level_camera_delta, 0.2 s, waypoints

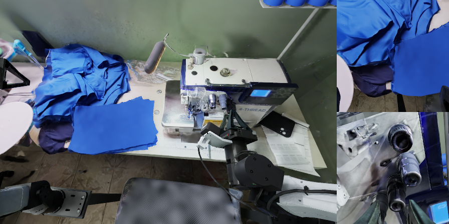R 178 392 208, 7 1 100, 27 -96 -1, 29. L -425 257 250, 2 89 45, 100 2 -7, 98. Camera 575, -3 86 50, 100 3 0

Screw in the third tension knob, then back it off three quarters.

R501498491502497538499 L500500500500500500500
